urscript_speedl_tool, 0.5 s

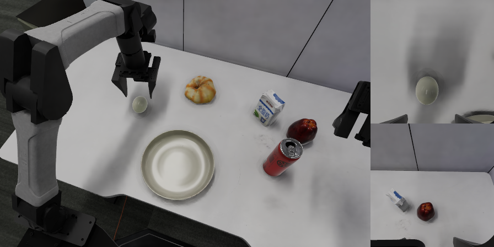R 342 418 217, 20 66 72, 96 2 -29, 74. L -141 578 419, 2 100 -1, 100 -2 -9, 74. Camera 669, 0 88 48, 100 0 0

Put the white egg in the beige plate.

speedl(in_tool([0.000, 0.000, 0.000, 0.00, 0.00, 0.00]), a=5) # right
rq_move(0) # right
speedl(in_tool([0.000, 0.000, 0.001, -0.01, 0.00, 0.00]), a=5) # left
rq_move(2) # left
